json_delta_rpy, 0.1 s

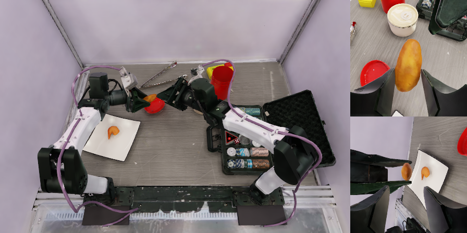R 326 64 267, 62 73 -30, 15 -48 -86, 48. L 338 142 238, 33 -90 -27, -93 -35 3, 35. Camera -167 5 971, 50 2 -87, 0 -100 -3

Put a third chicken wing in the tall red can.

{"right": {"position": {"x": 0.9, "y": 1.6, "z": -0.1}, "rotation": {"roll": 0.0, "pitch": 0.1, "yaw": 0.2}}, "left": {"position": {"x": -0.1, "y": 0.0, "z": -0.3}, "grip": 0.00}}
